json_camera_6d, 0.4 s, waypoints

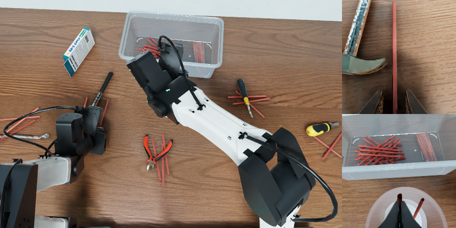R -3 -110 806, 10 -42 90, 99 15 -5, 2. L -222 49 901, 13 -30 95, 98 18 -8, 21. Camera 858, 0 -40 -91
{"right": {"position": [-0.003, -0.110, 0.806], "rotation": [0.114, -0.897, -0.426, 0.988, 0.147, -0.046], "gripper": 0.002}, "left": {"position": [-0.222, 0.049, 0.901], "rotation": [0.144, -0.938, -0.314, 0.981, 0.177, -0.080], "gripper": 0.021}}

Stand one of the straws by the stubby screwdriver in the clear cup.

{"right": {"position": [0.003, -0.093, 0.826], "rotation": [0.111, -0.903, -0.415, 0.985, 0.157, -0.078], "gripper": 0.000}, "left": {"position": [-0.224, 0.059, 0.905], "rotation": [0.148, -0.944, -0.297, 0.980, 0.180, -0.085], "gripper": 0.022}}
